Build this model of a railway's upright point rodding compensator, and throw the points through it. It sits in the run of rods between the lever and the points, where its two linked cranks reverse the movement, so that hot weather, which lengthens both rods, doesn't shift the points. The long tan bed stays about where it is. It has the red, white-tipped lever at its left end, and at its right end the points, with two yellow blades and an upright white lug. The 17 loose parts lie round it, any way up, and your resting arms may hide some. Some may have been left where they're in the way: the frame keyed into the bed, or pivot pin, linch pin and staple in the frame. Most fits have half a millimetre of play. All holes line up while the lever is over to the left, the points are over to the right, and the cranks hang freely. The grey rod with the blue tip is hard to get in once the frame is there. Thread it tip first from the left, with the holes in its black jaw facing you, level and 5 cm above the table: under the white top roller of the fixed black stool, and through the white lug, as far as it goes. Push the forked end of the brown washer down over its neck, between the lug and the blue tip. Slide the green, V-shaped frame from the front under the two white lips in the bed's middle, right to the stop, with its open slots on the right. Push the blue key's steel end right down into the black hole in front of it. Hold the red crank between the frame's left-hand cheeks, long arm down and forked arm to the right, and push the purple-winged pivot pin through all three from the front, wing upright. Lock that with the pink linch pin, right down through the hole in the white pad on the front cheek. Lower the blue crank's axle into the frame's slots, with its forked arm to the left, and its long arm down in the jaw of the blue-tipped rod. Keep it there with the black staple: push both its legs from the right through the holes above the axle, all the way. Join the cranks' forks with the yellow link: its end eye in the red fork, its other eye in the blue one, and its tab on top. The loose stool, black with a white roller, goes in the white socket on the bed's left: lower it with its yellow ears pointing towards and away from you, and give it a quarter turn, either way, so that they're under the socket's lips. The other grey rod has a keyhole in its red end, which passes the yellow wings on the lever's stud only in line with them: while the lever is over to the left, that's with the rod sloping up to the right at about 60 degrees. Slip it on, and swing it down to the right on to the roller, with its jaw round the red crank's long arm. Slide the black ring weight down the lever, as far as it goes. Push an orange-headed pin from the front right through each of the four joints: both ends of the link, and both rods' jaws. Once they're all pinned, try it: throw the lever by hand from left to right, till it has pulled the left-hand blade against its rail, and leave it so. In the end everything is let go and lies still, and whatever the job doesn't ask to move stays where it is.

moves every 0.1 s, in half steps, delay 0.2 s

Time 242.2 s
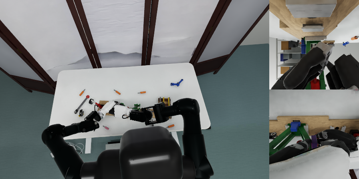C562 R474754340499597523400497505009e561675320 L476769355593536500503494600013e398699294

hold
R500500500500500500521
R500500500500500500521
R500500500500500500510
R499500498500500500505
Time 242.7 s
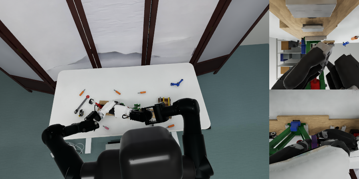C562 R474754340499597523400497505013e561675320 L476769355593536500503494600013e398699294

hold
hold
hold
hold
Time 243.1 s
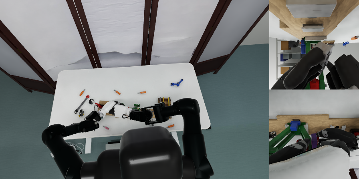C562 R474753340499597523400497506017e561675320 L476769355593536500503494600013e398699294

R499490498 L494492500
R499480498 L485484499
R500458500 L470468500
R501444502 L462456501
R529456509501504502500 L464472496503502509512
R560476512499510503500 L469494486507506519512
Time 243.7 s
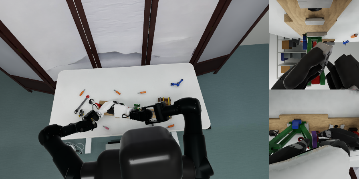C562 R474748339499597523400498506017e563672320 L472765355593535499503494600013e395696292

R576486515496514501500 L475504479506510521507
R554490512498510501500 L483500487505506513500e489492487
R552490513498510501500e553500489 L481502488506506515500e488494485
R564488513497510503500e564500483 L475512477503506520500
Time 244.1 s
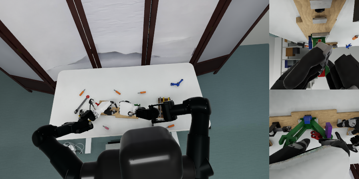C562 R485743341499598521401497512017e573667318 L467762352588547496509490599021e392689290

R578492514496514501500 L474510475504508522500
R555494512498510501500 L483502487505506513500
R553490510499510503500 L483502487505506513500
R563488509497512503500 L478506480505508519500
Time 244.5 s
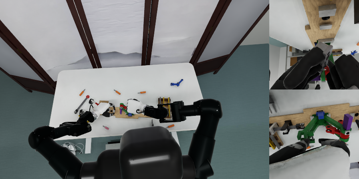C562 R495741343500598520402496518018e583666315 L464765348582557494515490598021e391687288

R575488513496514501500 L475504479506508521500
R553492510498510501500 L483502487503506514500
R553490510498510501500 L484502487503506514500
R563488509496510501500 L478506480505508519500
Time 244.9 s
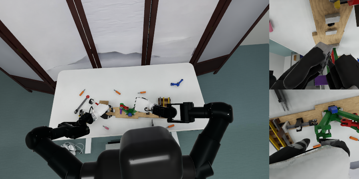C562 R507740344500598518403495525018e592664309 L460766345573567491522489597021e390684287

R574486516497514503500 L477506477506508521500e490490484
R554490512499510503500e541502466 L484504485504506516500e491496486
R553490510499510503500 L483506483503504514500
R565492508496512501500 L477508479504506518500
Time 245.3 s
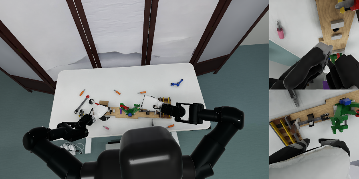C562 R519737346500599516405495532018e601663303 L457767341563577490529489595021e389681286

R576488510496514501500 L477508477505508519500
R553490510499510503500 L484504487503506514500
R553490510499510503500 L484504485504506516500
R565490510498510501500 L478506480505508519500
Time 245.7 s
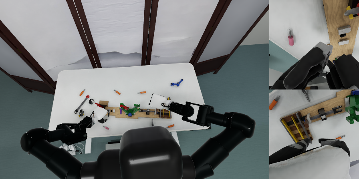C562 R530736348500599513408495538018e608662295 L453769337553584490534490593021e388680284

R576486515498514501500 L478506476505510519500
R554488512499512503500 L484504485503506514500
R553488510499510503500 L484504485503506514500
R565490510496510501500 L480506480505508519500
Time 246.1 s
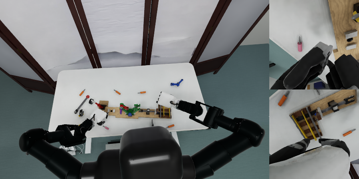C562 R542734350500599511411495545018e613662287 L449771334541591490541491591021e388678284

R576486515498514501500 L478506476506508521500
R553490510501512502500 L486504484503506514500
R552490509499510503500 L493502492
R565490508496510501500
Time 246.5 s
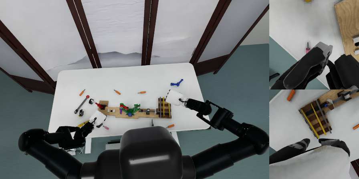C562 R555732352500600510415495552018e617662279 L445773330527596491547495588021e388677283

R573488514498514501500
R553490510499510503500
R543492508499508503500 Le492508490
R543492506498508501500 Le492510490
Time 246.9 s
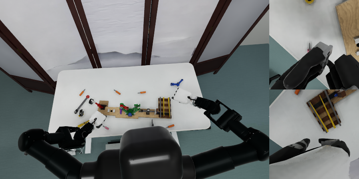C562 R566730353499600508418495557018e618662274 L445773330527596491547495588021e387677283

R538494505498508501500 L500504494
R531494504
R525496504500504500500
R520496503
